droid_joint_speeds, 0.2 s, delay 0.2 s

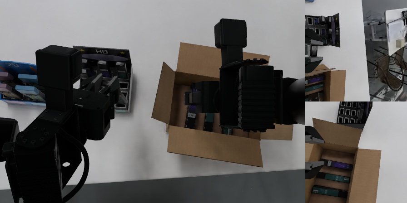R joints -71 -40 77 -94 -146 35 -66, 477 -72 200, 21 22 -95, 4 -98 -21, 35. L joints -64 57 -68 -126 117 26 62, 481 108 292, 67 -25 -70, -22 -97 13, 23. Camera 326 28 803, 24 -1 -97, 0 -100 0

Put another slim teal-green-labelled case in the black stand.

[0.00, 0.25, 0.13, 0.23, 0.03, -0.31, -0.33, 0.68, 0.15, -0.20, -0.20, 0.19, -0.38, -0.16, 0.15, 0.90]
